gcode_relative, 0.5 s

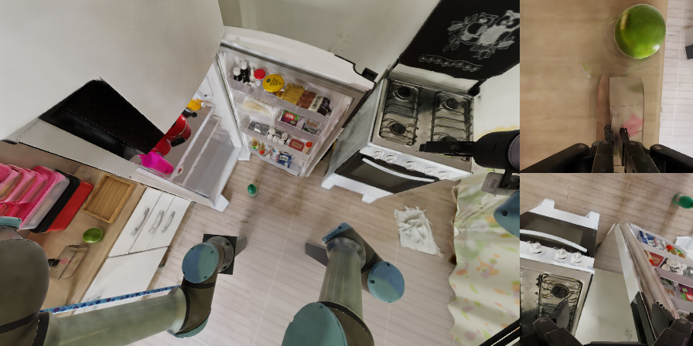R 376 -373 410, 46 0 -89, 3 100 2, 87. L -85 978 91, -1 -4 -100, -25 -97 4, 9. Camera 126 82 850, 31 7 -95, 9 -100 -4

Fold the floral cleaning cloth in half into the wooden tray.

T2 G91 G1 X60.7 Y-14.7 Z92.5 A5.0 B-1.5 C-31.9 S0.0
